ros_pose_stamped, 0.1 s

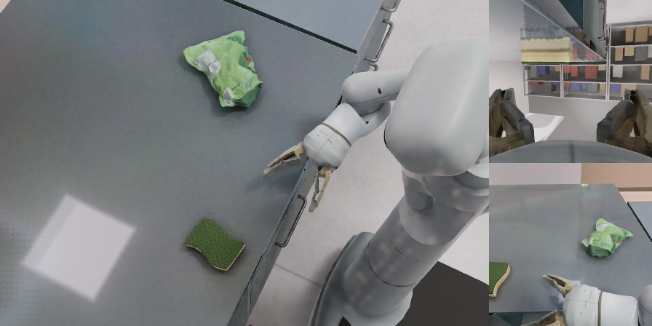R 287 66 386, 25 94 -24, -97 26 1, 106. Camera 163 523 1602, 18 -35 -92, -89 -46 0
pose: {position: {x: 0.2873, y: 0.0656, z: 0.3856}, orientation: {x: -0.479, y: 0.626, z: 0.378, w: 0.486}}
gripper: {position: 0.1055}

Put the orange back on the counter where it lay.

pose: {position: {x: 0.2665, y: 0.0364, z: 0.3878}, orientation: {x: -0.478, y: 0.627, z: 0.375, w: 0.488}}
gripper: {position: 0.1044}
